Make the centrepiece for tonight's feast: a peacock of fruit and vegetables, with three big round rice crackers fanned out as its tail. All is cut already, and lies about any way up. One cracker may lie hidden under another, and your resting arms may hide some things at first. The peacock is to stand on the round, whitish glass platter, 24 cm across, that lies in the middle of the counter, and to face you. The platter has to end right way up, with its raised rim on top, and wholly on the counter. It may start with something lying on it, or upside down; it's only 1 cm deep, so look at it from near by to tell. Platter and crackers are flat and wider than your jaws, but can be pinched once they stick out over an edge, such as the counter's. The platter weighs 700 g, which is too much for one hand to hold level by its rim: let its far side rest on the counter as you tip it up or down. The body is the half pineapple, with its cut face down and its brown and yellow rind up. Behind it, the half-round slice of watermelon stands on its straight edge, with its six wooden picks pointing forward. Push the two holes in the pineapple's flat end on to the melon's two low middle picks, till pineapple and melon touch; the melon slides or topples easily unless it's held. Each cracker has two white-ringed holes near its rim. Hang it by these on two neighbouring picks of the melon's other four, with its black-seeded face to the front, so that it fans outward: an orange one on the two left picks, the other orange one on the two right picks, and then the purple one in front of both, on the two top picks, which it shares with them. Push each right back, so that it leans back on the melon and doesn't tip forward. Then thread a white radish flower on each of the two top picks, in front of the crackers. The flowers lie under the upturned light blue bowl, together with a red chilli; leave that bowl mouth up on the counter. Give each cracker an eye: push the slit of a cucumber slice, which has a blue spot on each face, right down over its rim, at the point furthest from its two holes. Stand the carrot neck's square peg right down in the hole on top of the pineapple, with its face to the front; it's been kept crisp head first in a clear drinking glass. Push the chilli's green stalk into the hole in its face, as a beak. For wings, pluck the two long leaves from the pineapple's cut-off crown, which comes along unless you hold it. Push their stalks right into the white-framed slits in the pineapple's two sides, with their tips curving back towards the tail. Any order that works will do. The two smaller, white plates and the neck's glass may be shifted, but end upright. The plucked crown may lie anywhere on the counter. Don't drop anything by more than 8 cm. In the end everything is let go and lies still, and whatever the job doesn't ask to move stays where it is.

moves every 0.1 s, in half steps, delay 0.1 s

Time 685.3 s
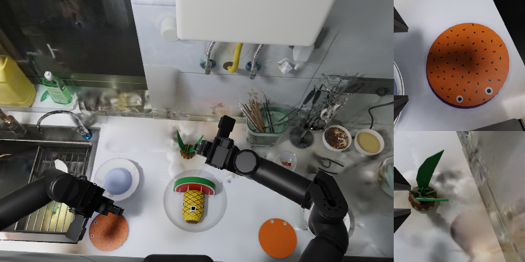C563 R513786374468585542588543480024e594718297 L436797321520598509409515539080e374706273

L489502497494482510500
L491500498496488507500
L492500500492482510500
L492500500490472515500
L492502500490470517500
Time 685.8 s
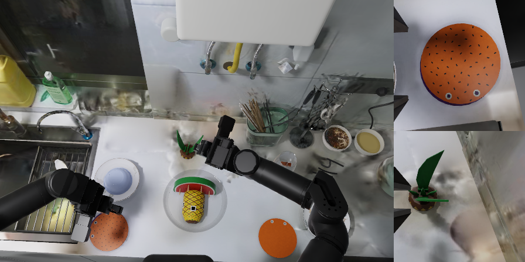C563 R513786374468585542588543480024e594718297 L433797320510599505403508521080e375706274

L493502498490470517500
L498502499492484510500
Le501510502
Le499510496
hold
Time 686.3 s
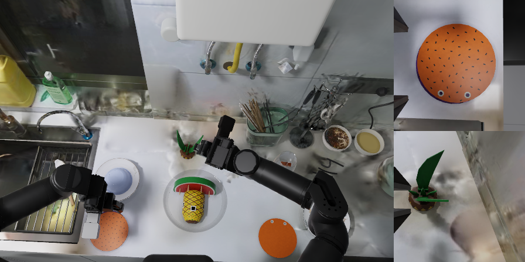C563 R513786374468585542588543480024e594718297 L432797320500600500400500505080e376706277

hold
hold
R494522516
R489538528
R493538521
R495534514
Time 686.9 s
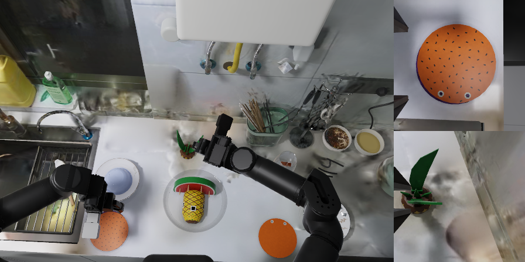C563 R512790378468585542588543480024e591719299 L432797320500600500400500505080e376707277

R495532514
R494530510
R497520505
R497516503
R497518505
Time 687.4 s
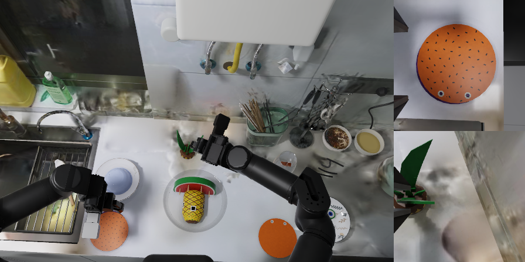C563 R510795381468585542588543480024e586721301 L432797320500600500400500505080e376707277

R497518505
R499518502
R497518503
R497518503
R499514502
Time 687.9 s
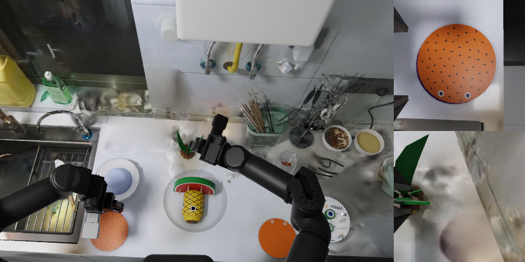C563 R509799382468585542588543480024e583723301 L432797320500600500400500505080e376707277

R502508499500498500475
R502506499500498500475
R504504499499500498486
R504504499
R501504498
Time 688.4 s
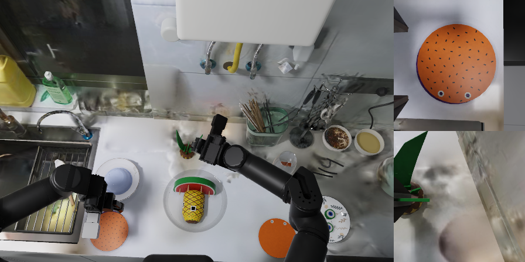C563 R509800383468585542588543480003e583723302 L432797320500600500400500505080e376707277

hold
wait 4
R522466488
R539430477500496500498
R554434479502494501498
R558456476503494503498
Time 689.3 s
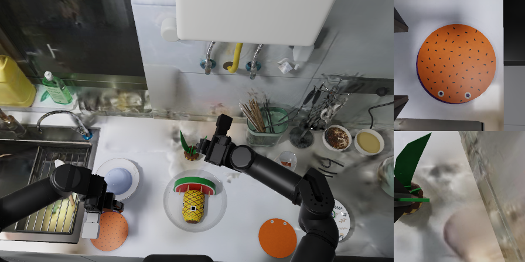C563 R514793379468585541589542482003e590720299 L432797320500600500400500505080e376707277

R562476469501494502497
R542482480e540500471
R539482477502496499498e537502469
R544482463501494502497
R558480462501496502498
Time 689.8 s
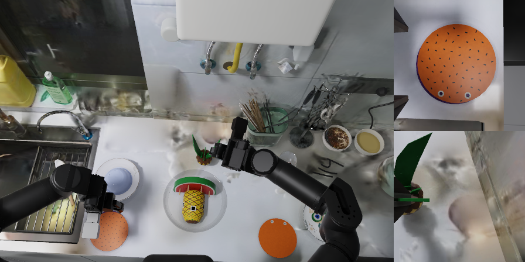C563 R527788371465585539590543487003e602717291 L432797320500600500400500505080e376707277

R539484475
R533486470502496501497
R536486455501492502497
R549486450500494500497
R530488467
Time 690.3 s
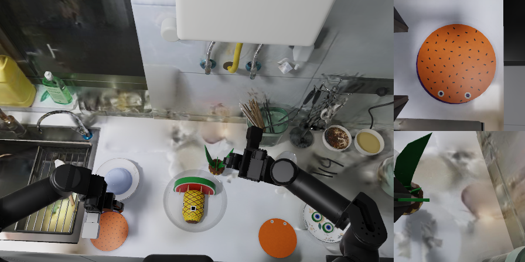C563 R538785360463585537590543491003e613714280 L432797320500600500400500505080e376707277

R523494461500494500497
R522496442500492500497
R530498434500492500497
R517500454e521504457
R510500454500496500497e520506459
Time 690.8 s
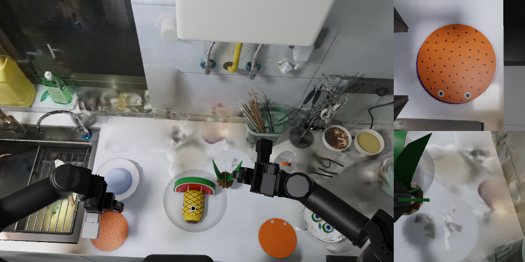C563 R545785348461585535590543496003e621712269 L432797320500600500400500505080e376707277

R506498438502494501497
R507500428501492502497
R503498451
R501500450500496500497
R497502436500494500497
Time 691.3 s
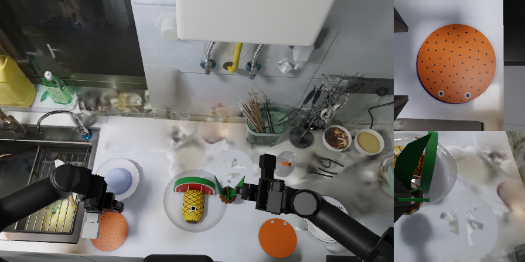C563 R546785333459585534590543501003e625712258 L432797320500600500400500505080e376707277

R497504426498492501497
R497502451
R497506451500496500497
R495512437500494500498
R494516425498492501497
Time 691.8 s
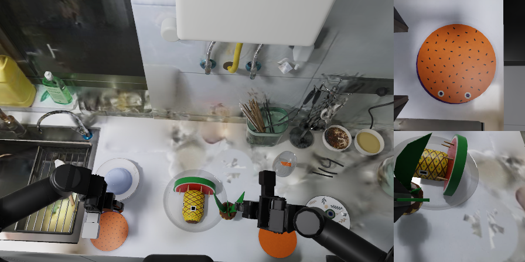C563 R546786319458585532590543506003e628710248 L432797320500600500400500505080e376707277

R497510449
R497512451501496502497
R496518441501494502497
R495522427496494501497
R497514449
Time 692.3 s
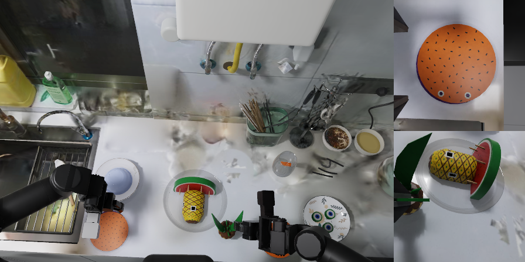C563 R545790303455585529590543512003e629708239 L432797320500600500400500505080e376707277

R497516459498496501497
R498518463
R498518461500498500497
R497514468
R498508478498498501497
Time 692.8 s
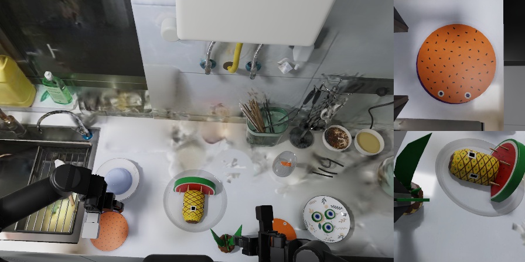C563 R544794293455585528589543514003e629707234 L432797320500600500400500505080e376707277

R499510490
R499514498
R499518498
R499516498
R501516498
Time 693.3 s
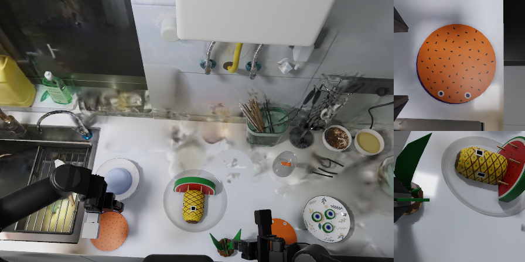C563 R544797291455585527589543515003e629707234 L432797320500600500400500505080e376707277

R501516498
R499510498
hold
hold
hold
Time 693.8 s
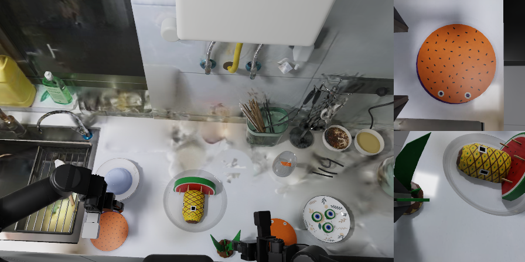C563 R544799291454585527589543515003e629708234 L432797320500600500400500505080e376707277

hold
R502500501500500500517
R502500501500500500517
R501500502500500500514
hold
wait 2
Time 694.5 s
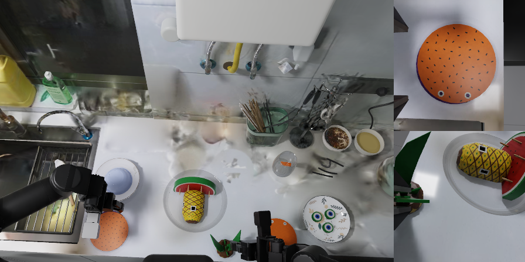C563 R544799291454585527589543515019e629708234 L432797320500600500400500505080e377707277

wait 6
R511482493 L499528513
R520464488 L500554525
R521460492 L500560523
R521460492 L499548513
R520460490 L500534506
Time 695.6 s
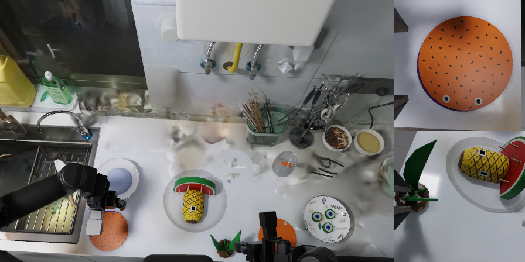C563 R547794289454585526589543515019e629704228 L433805324500600500400500505080e379709282

R517466493 L501526504
R513472494 L501522502
R506484498 L500522500
R502494501 L500520500
L499518498
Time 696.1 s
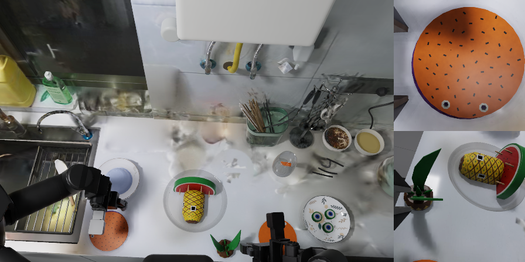C563 R551787287454585527589543515019e628700220 L432812325500600500400500505080e381711284

L501514498
L502514499
L500514500
L500514500
L502510499
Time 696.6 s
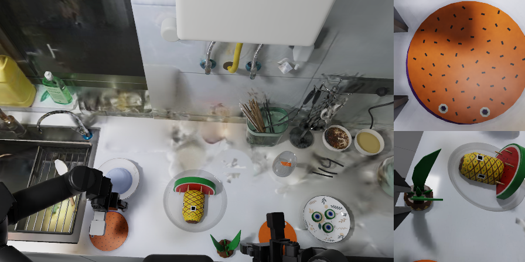C563 R551787287454585527589543515019e628700220 L432816325500600500400500505080e382712285

L502506499e499508496
L499504498e497508495
L499504496
L499504496
L499504496
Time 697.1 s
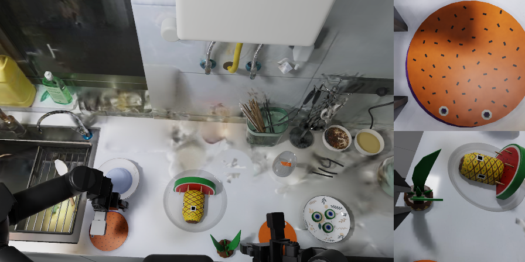C563 R551787287454585527589543515019e628700220 L433816326500600500400500505081e382713285

L499504496
L499504496
L499504496
L499504496
L499504496
L499504496
L499504496
L499504496
L499494496
L499486496
L500488485
L501496473
L501500456
L499500451
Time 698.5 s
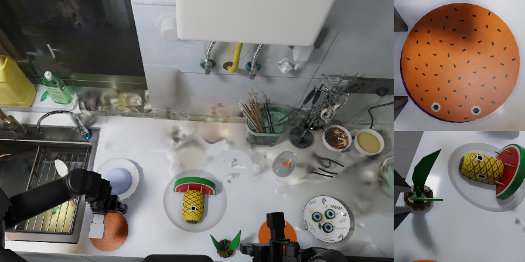C563 R551787287454585527589543515019e628700220 L432814322500600500400500504081e380713282

L500500452
L501502473
L502502477
L500502475
L499502473
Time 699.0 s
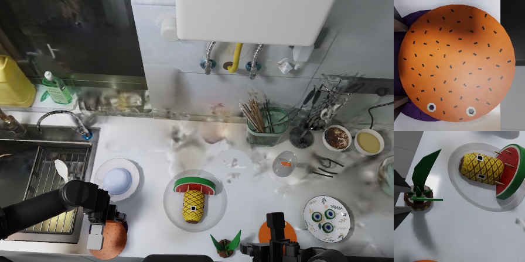C563 R551787287454585527589543515019e628700220 L432814314500600500400500505081e377713277

L501502479
L501502481
L500500484
L500500485
L500502485
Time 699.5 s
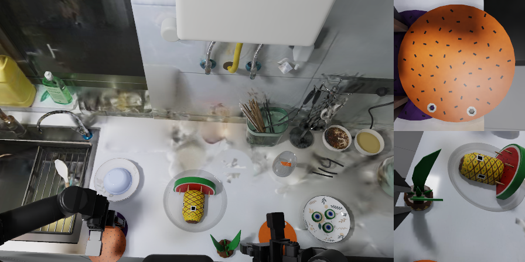C563 R551787287454585527589543515019e628700220 L432814309500600500400500505081e375714274

L500502485
L501502489
L501500496
hold
hold
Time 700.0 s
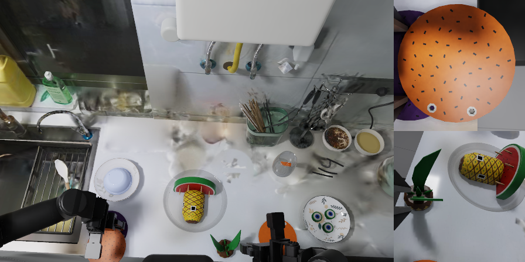C563 R551787287454585527589543515019e628700220 L432815307500600500400500505081e374713272

L502464506498498499500
L502428516495494495500
L504436514489486489495
L499462496481478484495
L494480485479476483493
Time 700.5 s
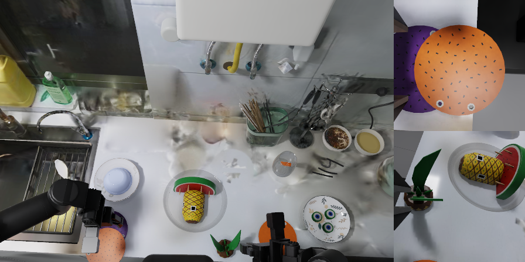C563 R551787287454585527589543515019e628700220 L432804307506599491400506497078e373711270

L494486485479476483500
L493488483477474483494
L495488481475474484500
L494490479474476482494
L494492477477476483500
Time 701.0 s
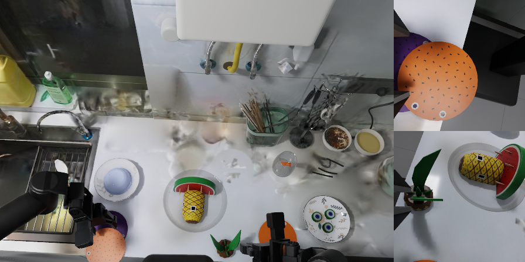C563 R551787287454585527589543515019e628700220 L432800302526593474406519472070e371711266

L494494477477476483494
L494492477474476482500
L494494479475476484494
L494496479475476484495
L494496477475476484494
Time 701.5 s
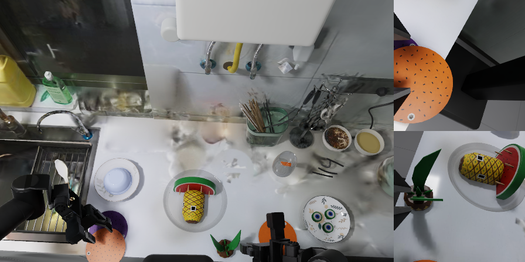C563 R551787287454585527589543515019e628700220 L431797297548579462418525448061e370713263

L493498475475476484500
L493498475474476482494
L494498477473476485495
L494500477473476485493
L495500474475476484495
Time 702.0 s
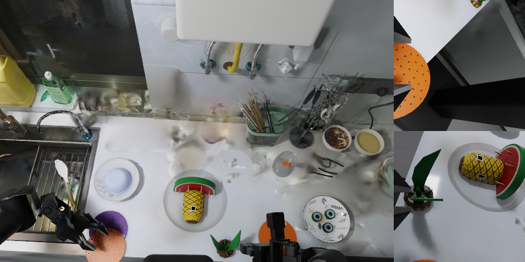C563 R551787287454585527589543515019e628700220 L431795291568560459436522426053e370715261

L495502474475476484494
L495502474474476482500
L493504475472478483494
L495504472473478485495
L497504474473478485494e500520485
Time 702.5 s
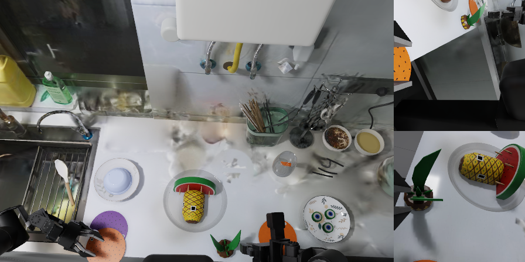C563 R551787287454585527589543515019e628700220 L430794286585538465458513410044e370718259

L495504474473478485500
L496504476475476484494
L498504476474476482495
L497504474474478482494
L497504474472478483500
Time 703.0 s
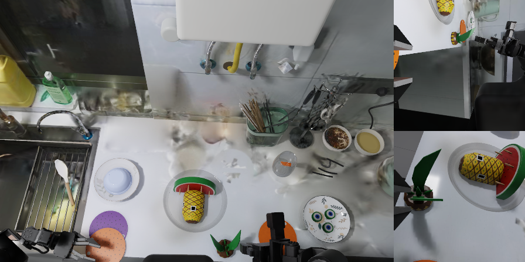C563 R551787287454585527589543515019e628700220 L429793281596517479479497402036e370723256

L498504476472478483500
L501502473472478483500
L501502475474478482500
L502502477474478482500
L502502477472478483500
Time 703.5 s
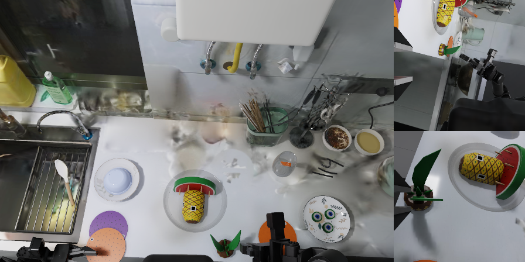C563 R551787287454585527589543515019e628700220 L428793277600498499499476403033e371727254

L500500477474478480500
L501500479474478480500
L503500481474478480500e499512473
L502500483474478480500e500512471
L498502486474476482500
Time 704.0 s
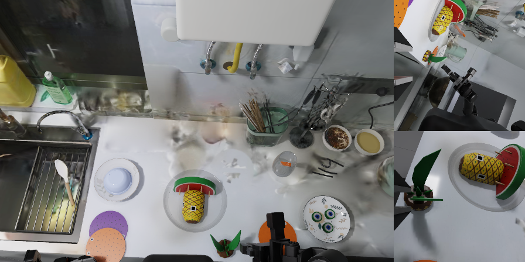C563 R551787287454585527589543515019e628700220 L427793272596484522512453412033e372731250

L500504485474476482500
L503506487474476480500
L503508489474476480500
L503510489474478482500
L502512491476478482500
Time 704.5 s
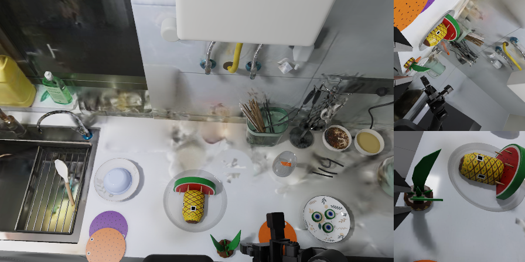C563 R551787287454585527589543515019e628700220 L426795270585477547521432429033e372734246

L502514493476476480500e503512472
L502516493474476480500e504512468
L498516492474476482500
L501518496476476482500
L503520497476476480500
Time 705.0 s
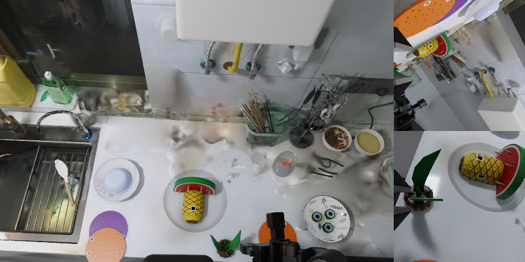C563 R551787287454585527589543515019e628700220 L425799268569478569522415451033e373737241

L503522497476476480500
L503524497476476480500e505508472
L504524499476476480500e504506470
L499524498474476482500
L502514499485486490500
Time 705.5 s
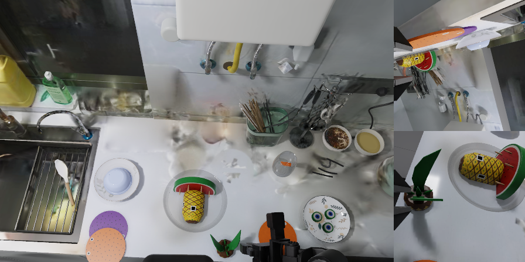C563 R551787287454585527589543515019e628700220 L425805268548485587514404476033e375740236

L502510499489488491500
L500516500484484488500
L504514499484486488500e502500477
L504508499492492492500e500498475
L499506498494492493500
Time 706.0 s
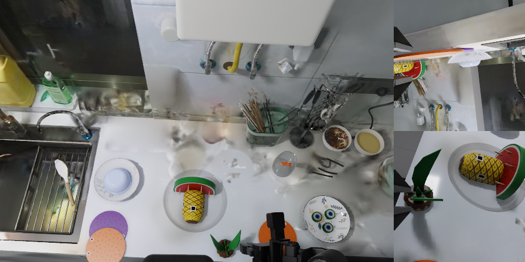C563 R551787287454585527589543515019e628700220 L425809268536493593507401490033e375740234

L500510500490490492500
L502512499487488491500
L502512499489488491500
L504508501492492492500e502500479
L504504501497496497500e501498481
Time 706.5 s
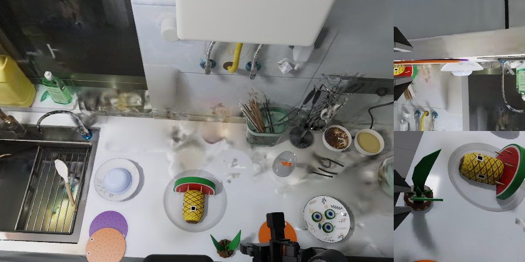C563 R551787287454585527589543515019e628700220 L424811268528499596501400499033e375740232

hold
hold
hold
hold
L504500515
L508500529
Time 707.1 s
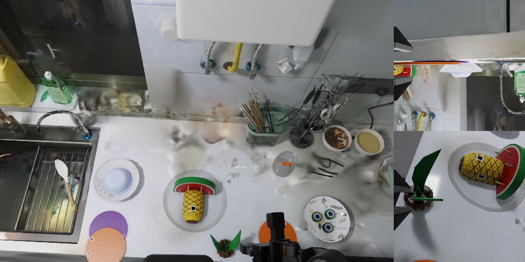C563 R551787287454585527589543515019e628700220 L425812268526500596501400500033e375740230

L509496535
L506496521
L504496515
L505498517e498496492
L505498519e499496490
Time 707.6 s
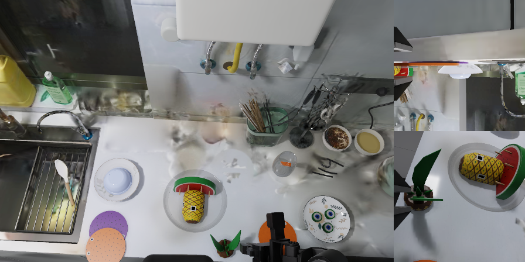C563 R551787287454585527589543515019e628700220 L426812273526500596501400500033e375740231

L503498512
L505498511
L506498513
L506498513
L505496511501502498500
